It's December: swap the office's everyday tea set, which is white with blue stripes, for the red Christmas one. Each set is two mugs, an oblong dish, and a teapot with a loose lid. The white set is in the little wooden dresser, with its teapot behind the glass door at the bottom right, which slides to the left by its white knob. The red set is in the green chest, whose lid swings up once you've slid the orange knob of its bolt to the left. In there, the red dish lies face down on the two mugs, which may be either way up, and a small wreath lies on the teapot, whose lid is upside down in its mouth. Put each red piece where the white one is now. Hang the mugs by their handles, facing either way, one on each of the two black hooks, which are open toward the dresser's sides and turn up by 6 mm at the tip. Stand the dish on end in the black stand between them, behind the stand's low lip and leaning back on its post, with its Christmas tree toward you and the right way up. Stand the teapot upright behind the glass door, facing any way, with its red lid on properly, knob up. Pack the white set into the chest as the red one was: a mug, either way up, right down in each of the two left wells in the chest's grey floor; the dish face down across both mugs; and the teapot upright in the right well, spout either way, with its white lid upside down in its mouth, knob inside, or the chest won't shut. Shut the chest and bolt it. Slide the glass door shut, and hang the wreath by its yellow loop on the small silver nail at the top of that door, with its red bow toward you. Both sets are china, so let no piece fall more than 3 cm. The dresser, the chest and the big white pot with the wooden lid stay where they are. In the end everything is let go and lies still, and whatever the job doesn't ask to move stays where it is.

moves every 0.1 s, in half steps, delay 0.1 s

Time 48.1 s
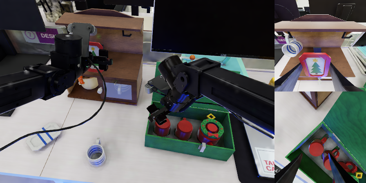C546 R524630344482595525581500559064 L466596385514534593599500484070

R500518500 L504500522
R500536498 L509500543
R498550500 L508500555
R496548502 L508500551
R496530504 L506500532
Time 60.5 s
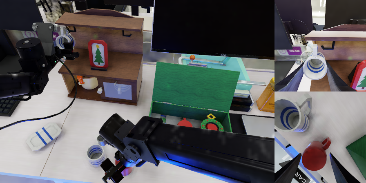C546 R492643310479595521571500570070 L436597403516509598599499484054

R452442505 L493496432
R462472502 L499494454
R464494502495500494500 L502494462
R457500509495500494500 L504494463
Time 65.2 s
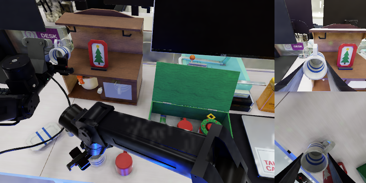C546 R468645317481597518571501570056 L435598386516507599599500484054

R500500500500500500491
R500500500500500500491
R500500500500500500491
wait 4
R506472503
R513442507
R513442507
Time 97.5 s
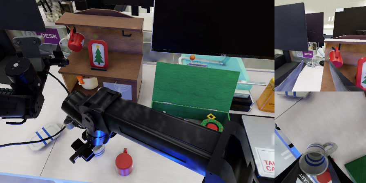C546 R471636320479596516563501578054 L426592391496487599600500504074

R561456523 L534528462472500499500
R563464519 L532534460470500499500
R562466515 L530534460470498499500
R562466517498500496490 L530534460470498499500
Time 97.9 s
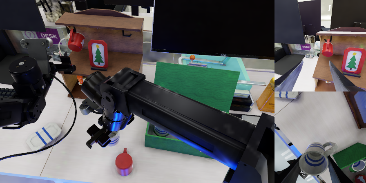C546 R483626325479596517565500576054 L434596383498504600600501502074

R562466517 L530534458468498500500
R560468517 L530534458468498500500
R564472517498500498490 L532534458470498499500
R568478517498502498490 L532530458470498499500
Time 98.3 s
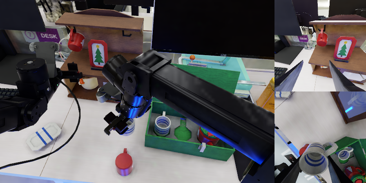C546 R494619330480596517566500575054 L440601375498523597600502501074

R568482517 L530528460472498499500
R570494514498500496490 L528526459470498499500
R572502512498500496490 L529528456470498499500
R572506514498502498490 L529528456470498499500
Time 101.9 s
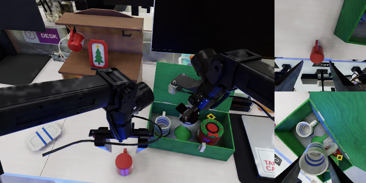C546 R542624340483597519573499568054 L492633312501599490600499495074

L498504486494500505500
L495504491496498504500
L493502493496498504500
L491502493
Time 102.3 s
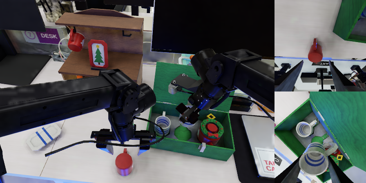C546 R542624340483597519573499568054 L493634311501599488600498494074

L491502493
L491502493
L493502495
L496502496
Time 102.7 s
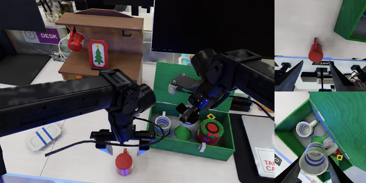C546 R542624340483597519573499568054 L493634310500599487600499495074

L498502498
hold
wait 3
R500526500 L498524496
R498550500 L497546492500498500500
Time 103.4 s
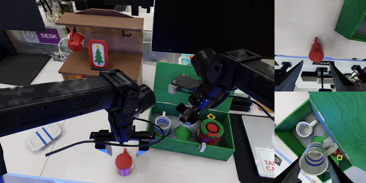C546 R542625339483597519573499568054 L492635310499599486600500495074

R498558504 L501552494
R497550510 L506542499
R499540510 L506534501
R499524508 L506520501
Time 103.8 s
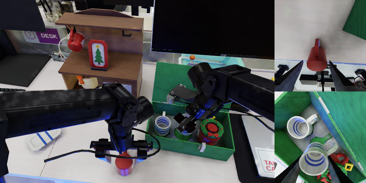C546 R542636339484597517573500569054 L491643308499599485600501496074

R499518508 L506508503
R499518506 L504502504
R500520504
R500518504
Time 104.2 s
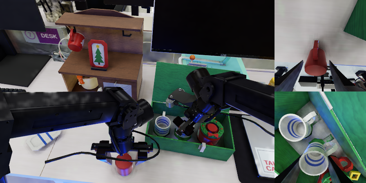C546 R542640339483597518573500569054 L492645308499599486600500496074

R499514506
R499514506
R501514506
R501512506
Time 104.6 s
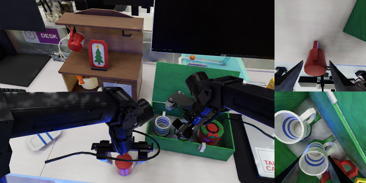C546 R542643339483597518573500569054 L492645308499599486600500496074

R500506504
R500502504
R500500504
R500500504
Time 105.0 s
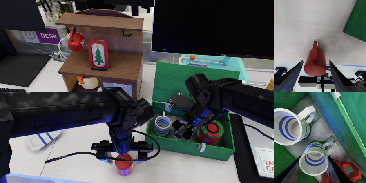C546 R542644339483597518573500569054 L492645308500599486600500496074

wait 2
R500500502500500502514 L500500498500500500470
R500500502500500502510 L500500498500500500470
R500500502500500500506 L500498500500500500482
L500498500500500500491
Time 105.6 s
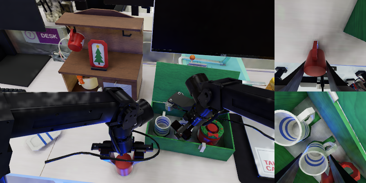C546 R542644340483597519573500568064 L492645308499599486600500496054

L500498500500500500491
L500498500500500500491
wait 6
R500470498 L500468504504500500490
R502440498 L501436508510500499490
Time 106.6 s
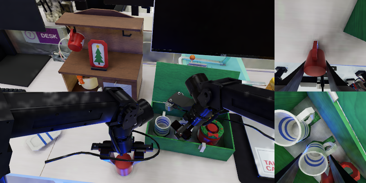C546 R542644340483597518573500568064 L492645308499599486600500496054

R504422498500504500519 L501436524526502497490
R508418495498508500519 L498454536536502496490
R507450493496508500511 L499480528526502497490
R519480490496522500500 L502482534530502497490
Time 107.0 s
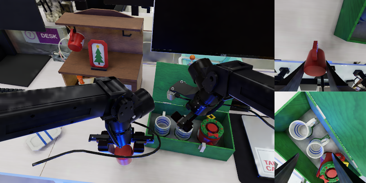C546 R542631340483597519574500567082 L492635312502600500600498495054

R529498489494534499500 L504478538536502496490
R535498490494542499500 L506468550545504493490
R535498492496544500500 L506466552547504491490
R535498492496546500500 L506466554547504493490
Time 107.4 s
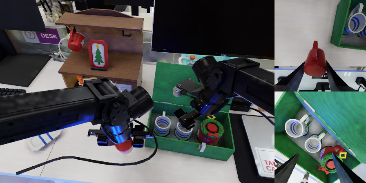C546 R547630339488598518585501552082 L492631319505597522600496492054

R535496492496546498500 L506464554549504492490
R533498492494546499500 L506464556549504492490
R535498490494546499500 L506462556549502492490
R535498492496546500500 L508460555549502491490
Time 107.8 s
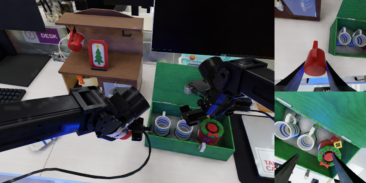C546 R553630338493598518596502527082 L493626327510588547599495488054

R537498492496546500500 L508458553549504491490
R535498492496546498500 L508454555551504490490
R535498490494546499500 L508454555551502490490
R531498491496540498500 L508452557551502490490
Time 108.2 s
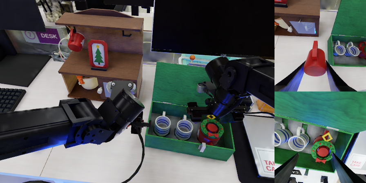C546 R559630336498599516600501500082 L493621335516571569598494483054

R527496493496536498500 L509450561551502490490
R520498496498522498500 L508446570551502490490
R510498499500512500500 L508444576553502490490
R504500500 L509448580551502490490
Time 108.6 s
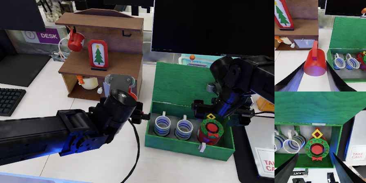C546 R563629335502599513599501483082 L495615346521548585598495479054

L509450580547502491490
L509456563535502492490
L511458561533504492490
L513458567535504492490
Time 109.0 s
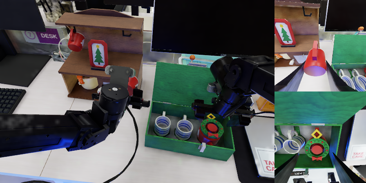C546 R563629335502599513598501482082 L496610359524527593597497476054

L512456569537504490490
L512452569537504490490
L511452563535504490490
L508456555531502491490
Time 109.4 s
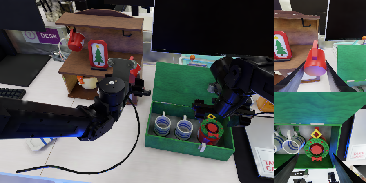C546 R563630335502599513598501481082 L497607373526510596597498474054

L507460544527502493490
L506464534523502493490
L505468528519504494490
L504472522517502494490
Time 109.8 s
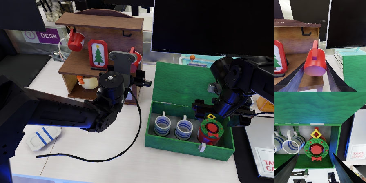C546 R563630335502599514598501481082 L498603381527497596596499473054

L504474518516502496490
L504476514514502496490
L501476512513502494490
L501478512513502494490
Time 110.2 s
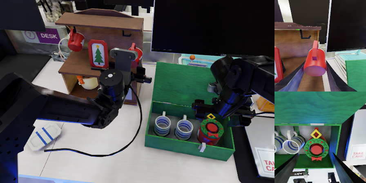C546 R563630335502599514598501481082 L499602385528492596596500472054

L502478514513502494490
L501478508512500497490
L500480502510500497490
L500480498508500497490
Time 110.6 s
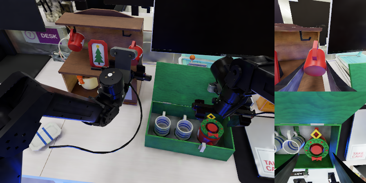C546 R563630335502599514598501481082 L499601387528489595596500472054

L500482498508500495490
L500484498508500495490
L500484498508500495490
L502488498
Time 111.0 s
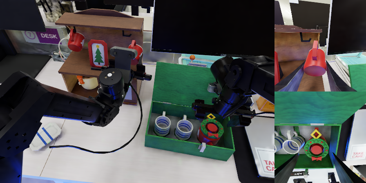C546 R563630335502599514598501481082 L499600387528487595596500472054

L502492500
hold
hold
hold
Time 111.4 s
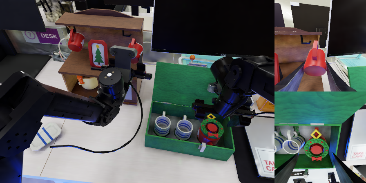C546 R563630335502599514598501481082 L499599387528485595596499471054

hold
R500506500 L501500506
R502512500 L501500510498502500490
R502516502 L502500514
R500516502 L500504518
R500516502 L502506518
